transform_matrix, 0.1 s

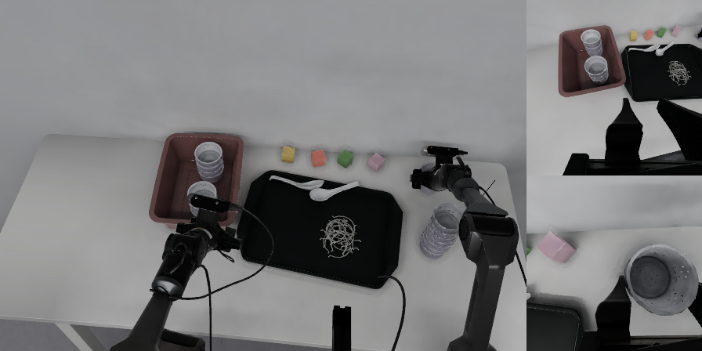R 551 -316 27, 51 -1 -86, -4 -100 -1, 74. L 256 243 207, 64 -16 -75, -24 -97 0, 50. Camera -322 98 1237, 58 4 -81, 7 -100 0
right matrix: 0.858 -0.038 0.513 0.551 -0.036 -0.999 -0.013 -0.316 0.513 -0.007 -0.859 0.027; gripper: 0.074
left matrix: 0.729 -0.245 0.639 0.256 -0.184 -0.970 -0.161 0.243 0.659 -0.001 -0.752 0.207; gripper: 0.050

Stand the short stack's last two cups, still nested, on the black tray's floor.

right matrix: 0.863 -0.038 0.504 0.550 -0.036 -0.999 -0.014 -0.316 0.504 -0.006 -0.864 0.055; gripper: 0.062
left matrix: 0.729 -0.244 0.639 0.256 -0.184 -0.970 -0.161 0.242 0.659 0.000 -0.752 0.207
